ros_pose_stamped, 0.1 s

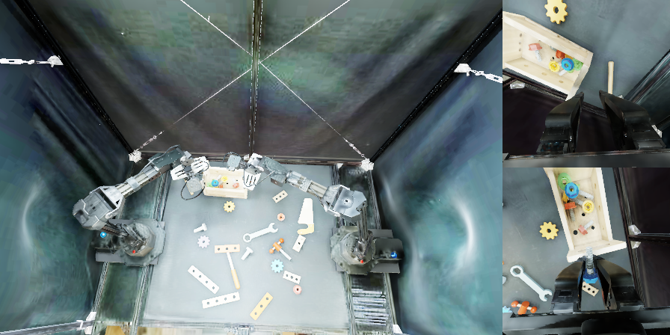R 266 14 163, 17 32 -93, 96 -25 9, 10. L 267 236 159, 5 -10 -99, -43 89 -11, 24. Camera -213 -5 1246, 44 0 -90, 3 -100 2
right_pose: {position: {x: 0.2657, y: 0.0140, z: 0.1628}, orientation: {x: -0.774, y: -0.607, z: -0.165, w: 0.074}}
right_gripper: {position: 0.0098}
left_pose: {position: {x: 0.2665, y: 0.2356, z: 0.1587}, orientation: {x: -0.224, y: 0.973, z: -0.054, w: 0.014}}
left_gripper: {position: 0.0235}

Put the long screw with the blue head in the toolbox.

right_pose: {position: {x: 0.2783, y: 0.0527, z: 0.1695}, orientation: {x: -0.743, y: -0.628, z: -0.213, w: 0.088}}
right_gripper: {position: 0.0000}
left_pose: {position: {x: 0.2630, y: 0.2649, z: 0.1460}, orientation: {x: -0.227, y: 0.973, z: -0.042, w: 0.019}}
left_gripper: {position: 0.0237}
